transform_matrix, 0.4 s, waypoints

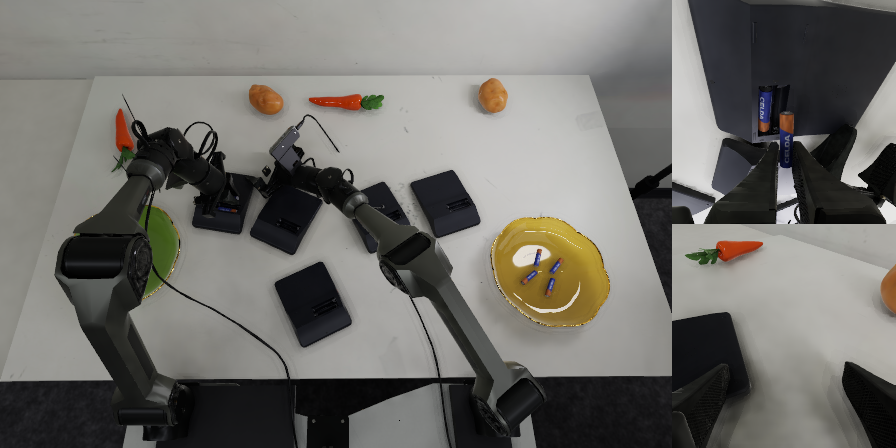R 534 167 22, 49 76 -42, 84 -55 -1, 93. L 425 223 61, 5 -32 -95, 99 -7 8, 9. Camera 5 -5 857, 41 -1 -91, -1 -100 0
right matrix: 0.239 0.836 0.493 0.534 0.347 -0.548 0.761 0.167 0.907 -0.011 -0.421 0.022; gripper: 0.093
left matrix: 0.091 0.995 0.051 0.425 0.946 -0.070 -0.317 0.223 -0.311 0.077 -0.947 0.061; gripper: 0.009

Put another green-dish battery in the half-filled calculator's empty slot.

right matrix: 0.246 0.834 0.493 0.534 0.341 -0.551 0.762 0.166 0.907 -0.019 -0.420 0.022; gripper: 0.094
left matrix: 0.025 0.993 0.118 0.424 0.916 0.024 -0.401 0.229 -0.401 0.119 -0.908 0.051; gripper: 0.000
